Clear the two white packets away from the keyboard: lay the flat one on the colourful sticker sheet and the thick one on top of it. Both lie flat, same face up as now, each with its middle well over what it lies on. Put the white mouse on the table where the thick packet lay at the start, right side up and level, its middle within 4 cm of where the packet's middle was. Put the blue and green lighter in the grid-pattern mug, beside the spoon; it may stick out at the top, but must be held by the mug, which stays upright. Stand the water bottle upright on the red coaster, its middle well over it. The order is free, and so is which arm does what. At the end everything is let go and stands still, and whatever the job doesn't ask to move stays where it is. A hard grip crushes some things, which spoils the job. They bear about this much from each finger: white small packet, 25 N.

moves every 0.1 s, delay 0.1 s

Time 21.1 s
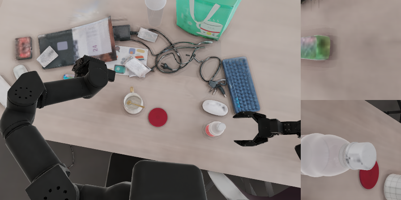C578 R580764277418558502502500600094e630682204 L410781340445583508487501401049e406680283

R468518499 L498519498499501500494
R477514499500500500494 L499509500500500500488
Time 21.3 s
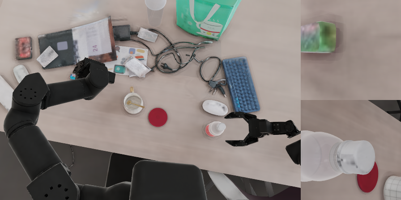C578 R574768277418557502502500600094e629684205 L409785339445583508486501401045e407682283

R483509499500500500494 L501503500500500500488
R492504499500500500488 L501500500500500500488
